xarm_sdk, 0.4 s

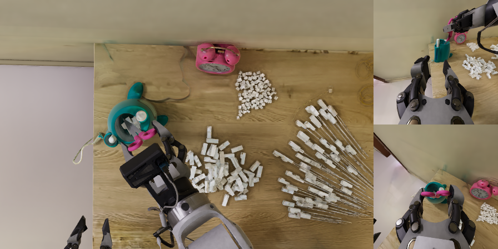R 536 162 183, 72 51 -47, 56 -83 -3, 61. L 375 243 167, 98 -14 -17, -14 -99 0, 30. Camera 612 150 949, -7 -9 -99, 1 -100 9
right.set_servo_cartesian([536.5, 162.2, 182.7, -176.9, -61.8, 31.5])
right.set_gripper_position(428)
left.set_servo_cartesian([374.9, 243.2, 166.7, -179.7, -80.1, -8.4])
left.set_gripper_position(211)

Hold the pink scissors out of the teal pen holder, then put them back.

right.set_servo_cartesian([526.9, 135.1, 282.5, -177.0, -62.9, 31.7])
right.set_gripper_position(140)
left.set_servo_cartesian([374.9, 243.3, 166.9, -180.0, -80.0, -8.2])
